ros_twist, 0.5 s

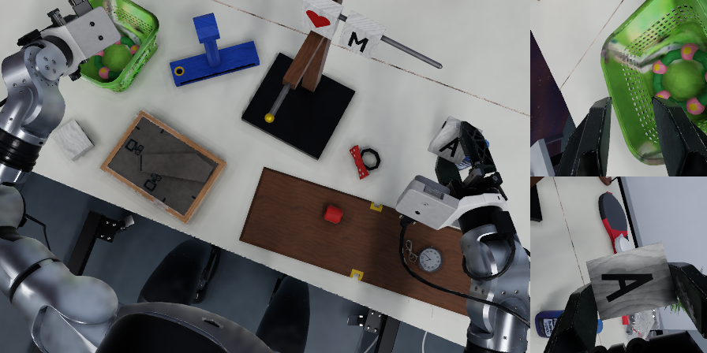R 372 -199 222, 83 42 -37, 40 0 91, 56. L 368 352 130, 68 17 -71, -47 -64 -60, 29. Camera 133 -37 833, 18 7 -98, 37 -93 0

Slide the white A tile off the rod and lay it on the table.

right_twist: {linear: {x: -0.061, y: 0.005, z: -0.099}, angular: {x: 0.04, y: 0.67, z: 0.02}}
right_gripper: {position: 0.045}
left_twist: {linear: {x: 0.000, y: 0.000, z: 0.000}, angular: {x: 0.00, y: 0.00, z: 0.00}}
left_gripper: {position: 0.030}
